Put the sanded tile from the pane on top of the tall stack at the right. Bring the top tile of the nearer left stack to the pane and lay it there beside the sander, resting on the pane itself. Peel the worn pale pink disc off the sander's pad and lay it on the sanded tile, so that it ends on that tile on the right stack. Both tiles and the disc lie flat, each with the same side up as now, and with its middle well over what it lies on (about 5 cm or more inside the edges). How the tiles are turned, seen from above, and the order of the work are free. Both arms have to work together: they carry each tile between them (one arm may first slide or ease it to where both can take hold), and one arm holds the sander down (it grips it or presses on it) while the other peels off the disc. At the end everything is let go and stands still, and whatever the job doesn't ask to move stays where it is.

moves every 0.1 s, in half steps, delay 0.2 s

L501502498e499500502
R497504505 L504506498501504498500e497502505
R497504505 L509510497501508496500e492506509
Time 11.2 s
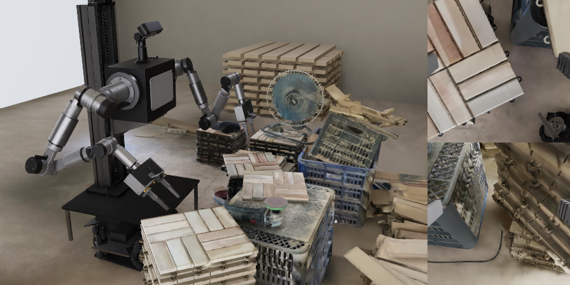C520 R461693603573563475466501406092e340670632 L548691784527596490465501406092e496675812

R498502503 L514514493499512494500e488508514
L517520489500514493500e485508516
L519524489501518491500e481510521
L523528487501520491500e476512525
L526532486500522488500e474512528
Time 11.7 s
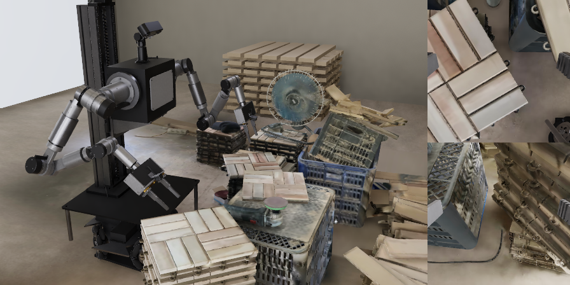C520 R461693603573563475466501406092e340670632 L551694782531594487456502410092e493677814

L527534484503526485500e467514531
L527536484504530483500e465514535
L525538483502532482500e461512537
L523540484503532481500e457512539
L522542485507532478500e457510539
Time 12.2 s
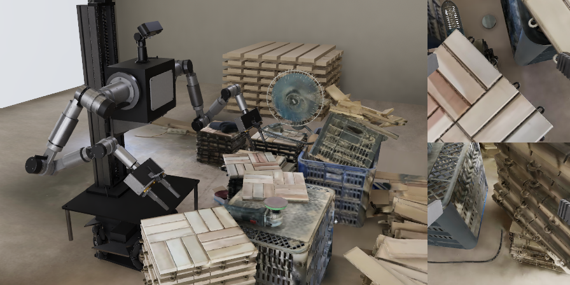C520 R461693603573563475466501406092e340670632 L558702777540589480436512424092e485680822

L520542484508534477500e456508541
L514542483507536476500e455504542
L510540485508538474500e454502544
L504538486509538475500e456500545
L498536484510538473500e457496543
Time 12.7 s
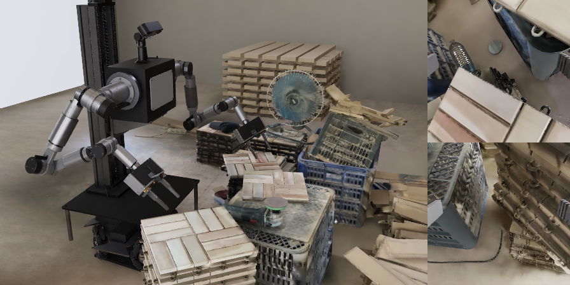C520 R461693603573563475466501406092e340670632 L564712772551580470420532450092e474682832

L491536485510538471500e454494544
L486534486510538471500e452492543
L480530487510538471500e458488542
L473526487510536471500e459486540
L467524488510534471500e460484538
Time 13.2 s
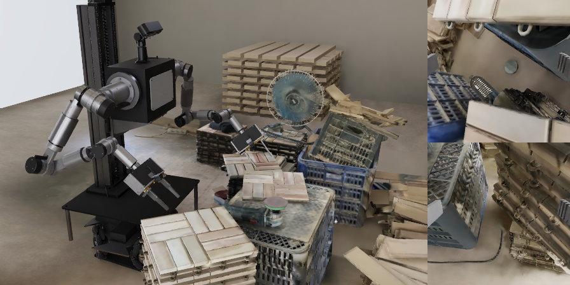C520 R461693603573563475466501406092e340670632 L563721767559567455421561487092e461680844

L464520489509532472500e464484536
L459516490509532472500e467482536
L456512490507530471500e468480534
L453510491506528473500e469480532
L452506492507526476500e473480530
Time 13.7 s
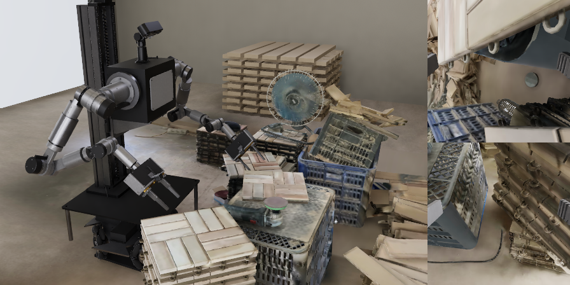C520 R461693603573563475466501406092e340670632 L553725763561554442442580514092e451676853

L453504495504524479500e475480527
L454502496502520479500e477482523
L459500497500516481500e481482521
L461500498502516482500e485484519
L467498500503514485500e487486516
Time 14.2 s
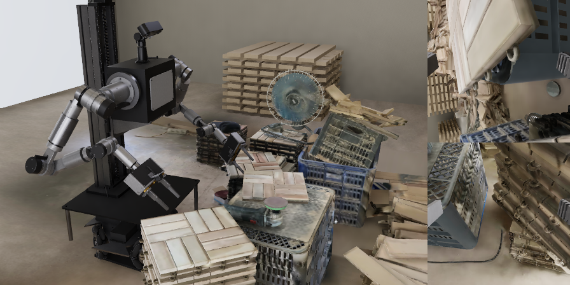C520 R461693603573563475466501406092e340670632 L543725761558544432463589527093e445672859

L474498500502510489500e490490512
L481498500500506493500e493492507
L488500500e497496505
L496502502e501496503
hold
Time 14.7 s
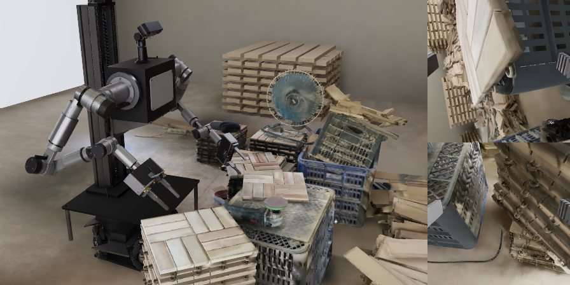C520 R461693603573563475466501406092e340670632 L536725761556539427477592531093e442669862

hold
hold
hold
L506504492500502500478
L514508483501502498478
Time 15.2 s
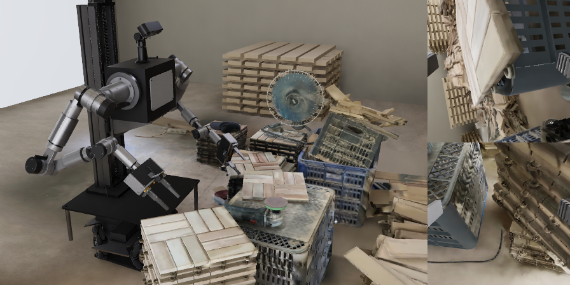C520 R461693603573563475466501406092e340670632 L536725761556539427476592531093e443669862

L518508481501500498486
L514508483500500500495
L513508484
L512506486
L509504489
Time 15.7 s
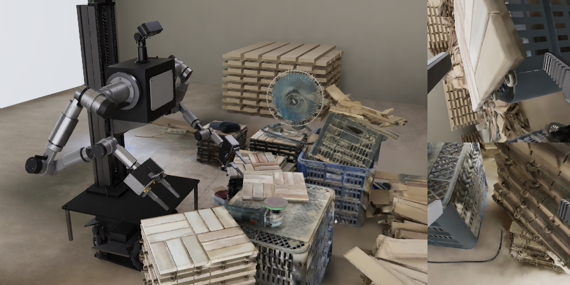C520 R461693603573563475466501406092e340670632 L538727757556539426477592531072e445672860

L508504491
L507506490
L507506490
L507504493
L507504493
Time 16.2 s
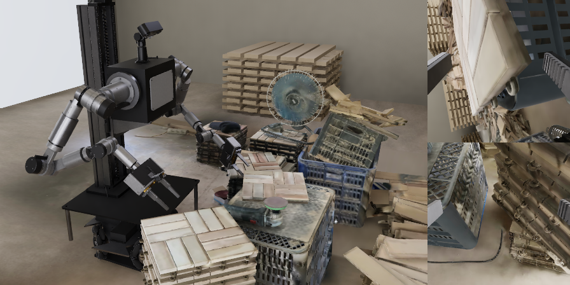C520 R461693603573563475466501406092e340670632 L541728754555539426477592531071e448674857

L506504492
L504504493
L505502496
L505502496
L503502495
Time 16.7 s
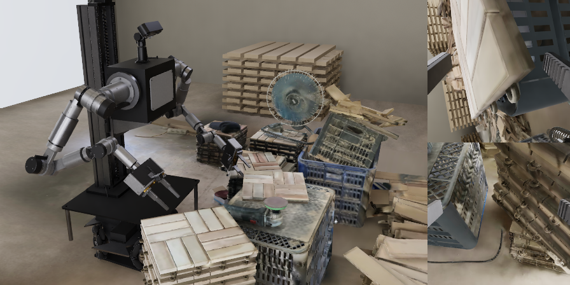C520 R461693603573563475466501406092e340670632 L542729752556539426477592531071e449675855

L503502495
L504502498
L504502498
L502502497
L502502497
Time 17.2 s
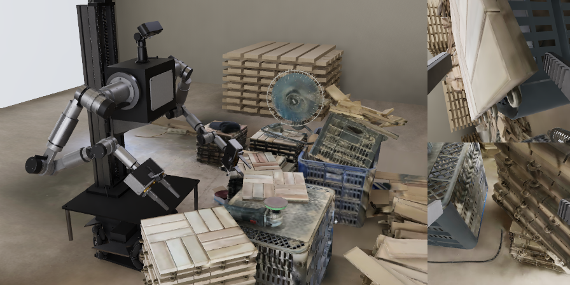C520 R461693603573563475466501406092e340670632 L543730751556539426477592531071e450676854

L502502497
L502502497
L504502498
L504502498
L503502495
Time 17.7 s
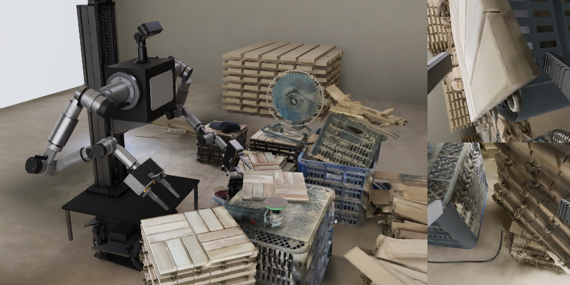C520 R461693603573563475466501406092e340670632 L543730750556539426477592531071e450676854

L502502497
hold
hold
hold
hold
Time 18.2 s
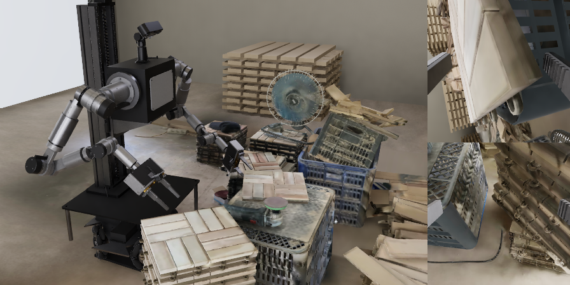C520 R461693603573563475466501406092e340670632 L544731750556539426477592531071e451677853

L500500500500500500460
L500500500500500500460
L500500500500500500460
L500500500500500500460
L501498498500500500463
L500500500500500500463
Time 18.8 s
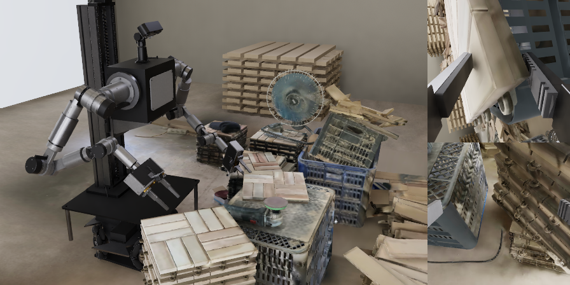C520 R461693603573563475466501406092e340670632 L544732750555540427477592532038e451676853

L500500500500500500463
hold
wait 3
L504476498492500497490
L507450497483498496490
L508440496479498496465
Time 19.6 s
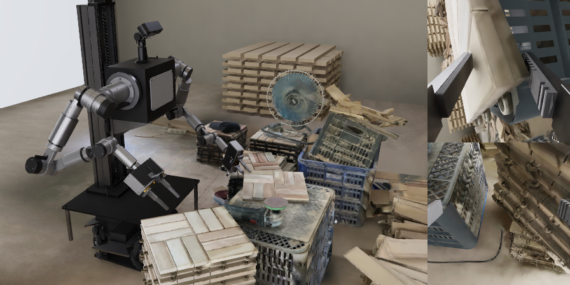C520 R461693603573563475466501406092e340670632 L544731750555539426477592531037e451676853

L507442497479498496468
L507442497480498494470
L508442496480498494473
L504466498489500498475
L500490500497500501477
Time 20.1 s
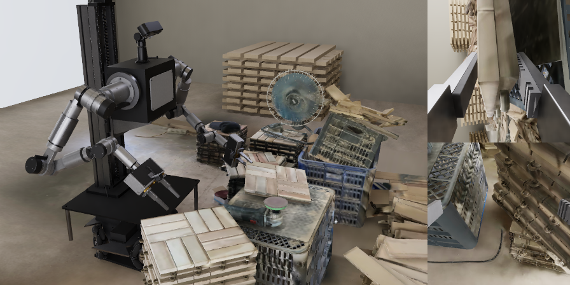C520 R461693603573563475466501406092e340670632 L546716748558522422481597513025e450675855

L500500500500500500478
L500500500500500500478
hold
R508506506498498499500e503502507
R528522523494490498500e510510521
R553538550488482497500e521518540
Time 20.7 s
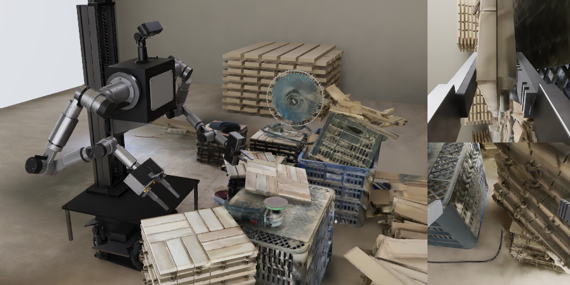C520 R462693604573563475467500406092e341671634 L546713748558519421482598510023e450675855

R576546581481472492500e531524554
R593546614473464490500e535524564
R599536644470460487500e542524566
R598516668468456484500e544520565
R585496669469458482500e540514555
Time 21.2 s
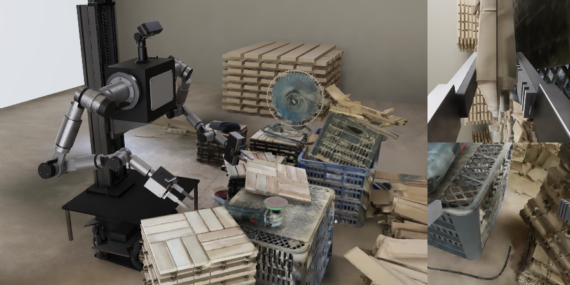C520 R482705628583554485494481402092e347675645 L546713748558519421482598510023e450675855

R563484644473468482500e532510543
R538484592482480488500e520504528
R515492536493492496500e509502511
R504498505
hold
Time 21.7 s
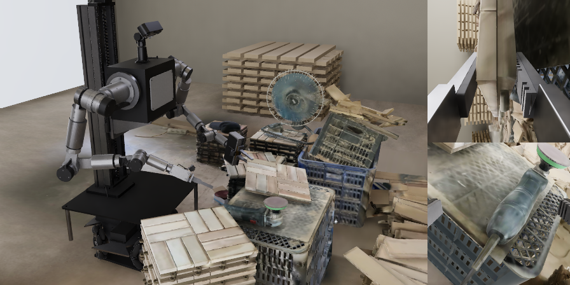C520 R496703658591542497514462409092e354678655 L546713748558519421482598510023e450675855

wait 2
R509500508497496498500e506504499
R528502533490488493500e522512493
R552504566483480489500e544522488
R571504592473470482500e565528485
R583504614465462477500e581530479
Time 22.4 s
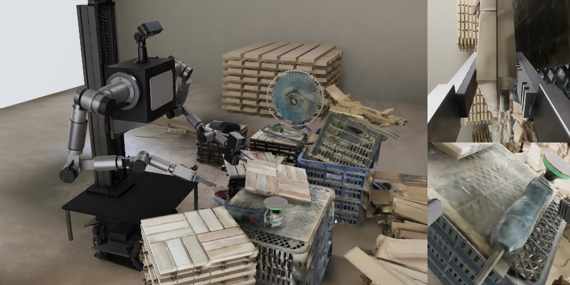C520 R502704665592538501520455413092e361681654 L546713748558519421482598510023e450675855

R584506627458460472500e595530476
R577510630450458470500e601524473
R567514623447458468500e605518471
R558518608447460468500e602510472
R546522586449464469500e594502473
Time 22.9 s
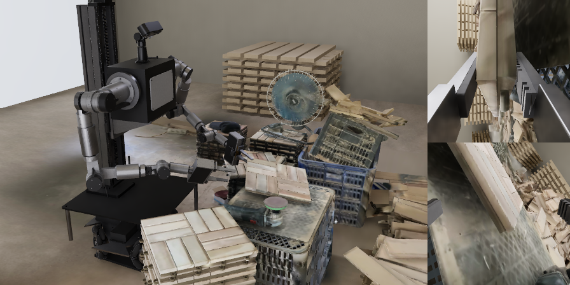C520 R520706695595522522531422445092e380687648 L546713748558519421482598510023e450675855

R536522562455472473500e579498478
R526518541464480479500e559496486
R516510523478488486500e537496488
R507504507492494494500e518498490
hold
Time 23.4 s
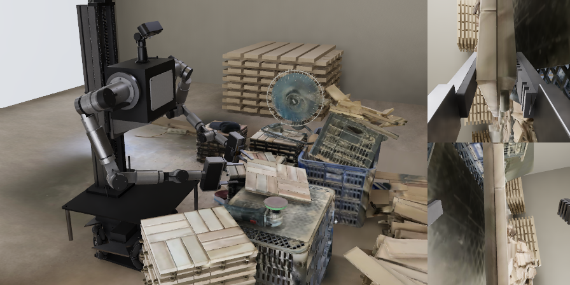C520 R530712713591513540519403488092e400687643 L546713748558519421482598510023e450675855

hold
hold
hold
R511502502502500501474
R524502504502500501474
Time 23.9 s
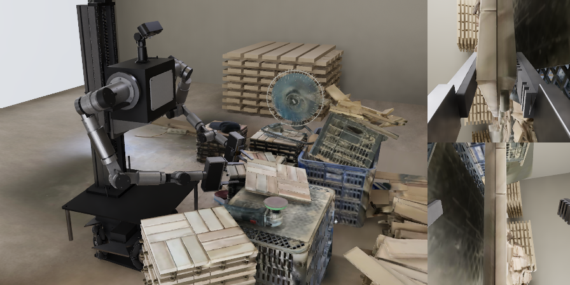C520 R530712714590512542518402490092e403687643 L546713748558519421482598510023e450675855

R527502506500500500483
R524502507500500500494
R521502504
R519502503
R515500503
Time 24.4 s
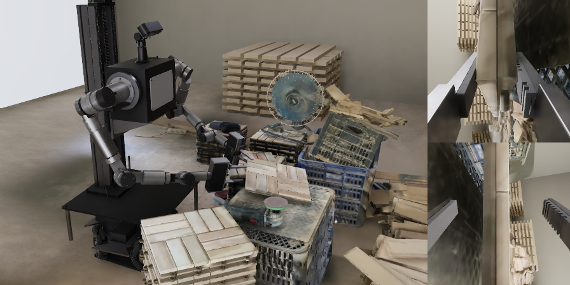C520 R536713714590513542519402490067e407686644 L546713748558519421482598510023e450675855

R512500503
R511502505
R513502506
R511502505
R510500507
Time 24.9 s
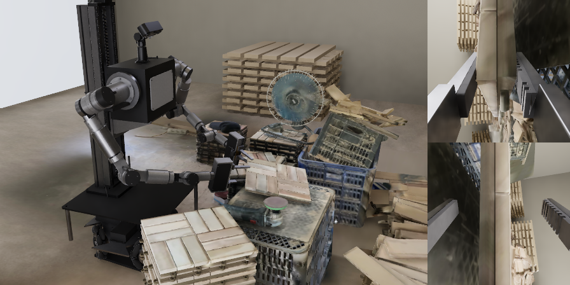C520 R540714716590513542519402490066e412685646 L546713748558519421482598510023e450675855

R508500506
R508500503
R508500503
R508500503
R505500503
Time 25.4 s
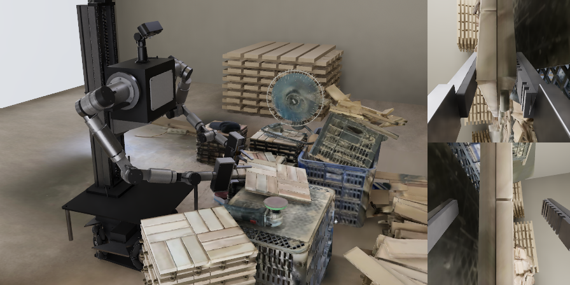C520 R541714717590513542519402490066e414684647 L546713748558519421482598510023e450675855

R505500503
R506500502
R506500502
R505502503
R505500503
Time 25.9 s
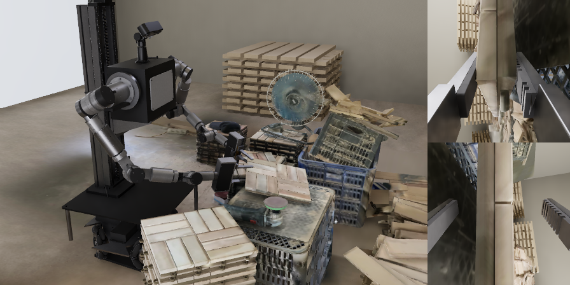C520 R543714718590513542519402490066e415683648 L546713748558519421482598510023e450675855

R504500501
R504500501
R505500503
R505500503
R505500503
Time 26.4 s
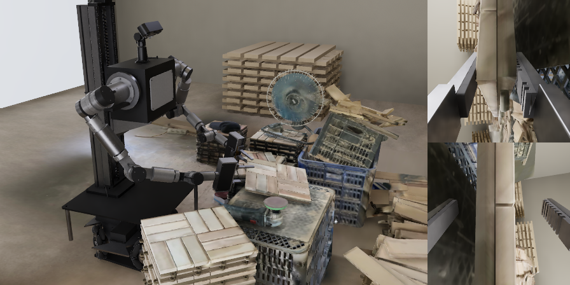C520 R544714718590513542519402490066e417682649 L546713748558519421482598510023e450675855

hold
hold
hold
hold
R500500500500500500460
R500500500500500500460
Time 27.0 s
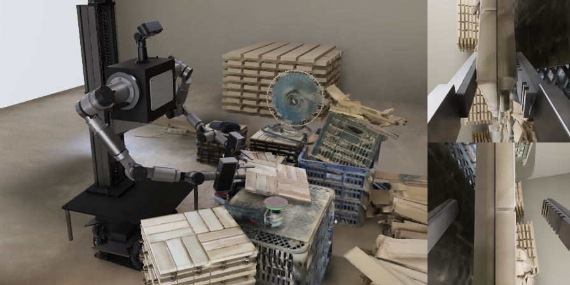C520 R545715719590513542519402490066e418682650 L546713748558519421482598510023e450675855

R500500500500500500460
R500500500500500500460
R501500498500500500470
R500500500500500500478
R500500500500500500478
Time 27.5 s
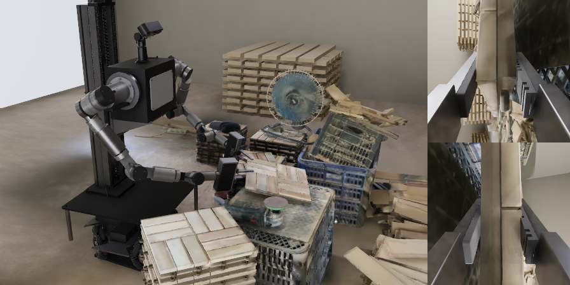C520 R545715719590513542519402490023e416682649 L546713748558519421481598510023e450675855

R500500500500500500478
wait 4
R485464476499506497490 L489466476499506497490
R469426453499512494490 L481430452498512496490
R461414446497514493490 L480416444497514493490
R464416442496516495490 L480414444496514495490
R460420440498516496490 L478422440498514496490
R456426435498514496490 L474426435498514496490
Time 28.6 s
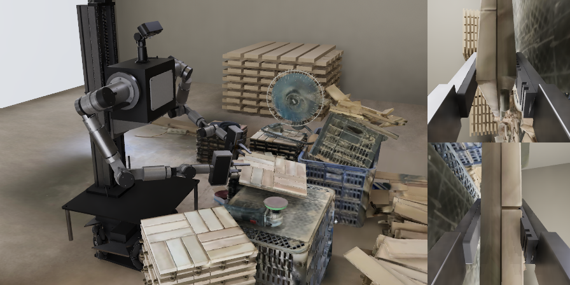C520 R539701709593511534515402490022e405686647 L542699739552517416485598510023e454675856

R468454455499510497490 L480452453498510496490
R480478472 L487476472498506499490
R484486480500504500490 L488488478
R485484478 L490486479498504499490
R485486478498504499490 L490486479
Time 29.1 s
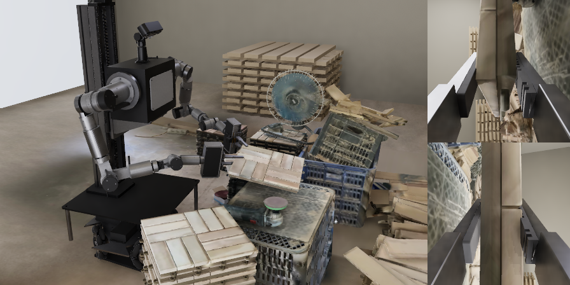C520 R531689698596510525513401490023e392688646 L537687727545515412488599510023e461675854

R484484480 L491486477498504499490
R484484480498504499490 L491486477
R489486483e482500505 L492488483500504500490
R487488484500504500490 L490490482
R484490480 L488490478498504499490
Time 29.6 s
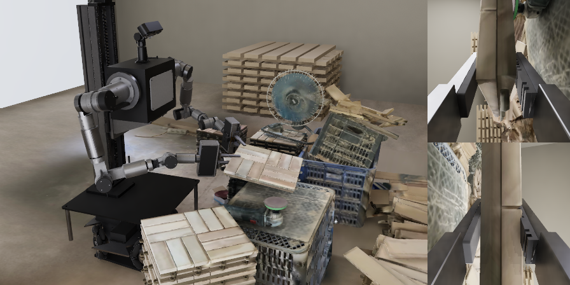C520 R527685692597510521512401490023e386688645 L534683721541514410488599509023e462677851

R485490478498504499490 L488490478
R485488478498504499490 L488490478500504500490
R483488479500504500490 L489490476500506500490
R484488477498504499490 L489490476
R484488477499504497490 L488488478498504499490
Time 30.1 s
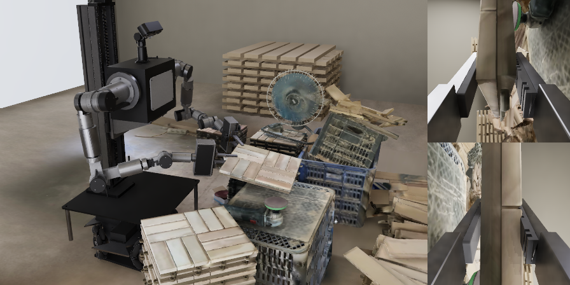C520 R523683687598510518512401490023e382687646 L531681716538514409488599510023e464678848

R488490482 L490490482
R487490484500504500490 L492492480500504500490
R484490480 L488492478
R484490477498504499490e484498487 L488492478500504500490
R484490477 L488492475
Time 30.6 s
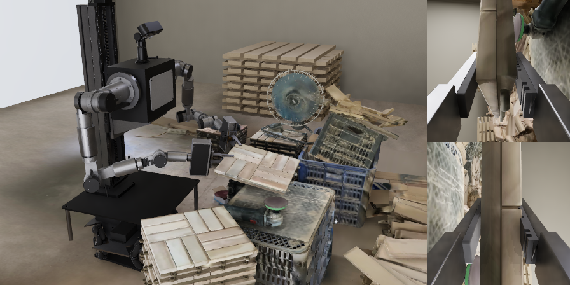C520 R519681681598510514512401490023e376687645 L528679710535513407488599510023e467680844

R484490477498504499490 L488492475498504499490
R484490477 L487492477
R483490479500504500490 L488492478500504500490
R486492481 L492494480
R486492481500504500490 L492494480498504499490
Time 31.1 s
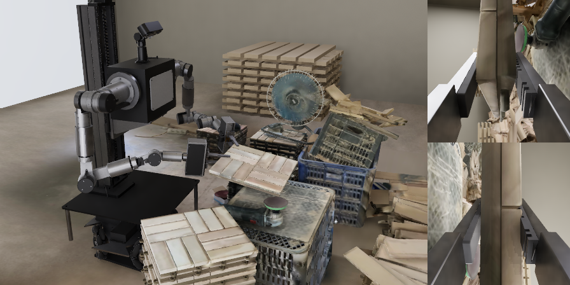C520 R514679675599510511511401490023e372686643 L524677703532513406489599510023e468682839

R484490480 L488492478
R483490479498504499490 L488492475500504500490
R484492477 L488492475
R484492477500504500490 L489492476498504499490
R484490477 L488492475
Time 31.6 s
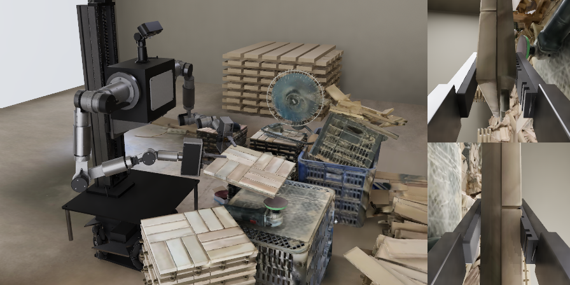C520 R511678670599511508512401490023e367685642 L522676698529513405489599510023e470683835

R483490479500504500490 L487492477500504500490
R488492482 L490494482
R488492482498504499490 L492494480500504500490
R485490478 L489492476
R484490477500504500490 L488492475498504499490
